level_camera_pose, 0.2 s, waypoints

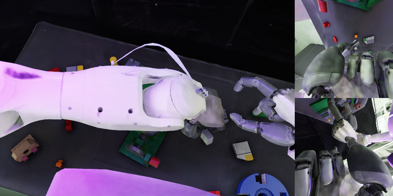R 193 489 198, -76 54 35, -19 33 -93, 46, tips -49 -65 202, -45 -120 202, -21 -75 99, -2 -79 92, 15 -87 82. L 143 627 174, -4 100 -7, 88 6 47, 6, tips -39 90 191, -40 103 192, -20 75 102, 0 77 96, 19 83 84. Camera 796, 0 92 40, 100 0 0
R548622300424554535481533407046t500500500i500500500m500500500r500500500l500500500 L536657294496600493588506547006t500500500i500500500m500500500r500500500l500500500

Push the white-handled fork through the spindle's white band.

R548621300426556536483536408048 L535654295497599490587508549000
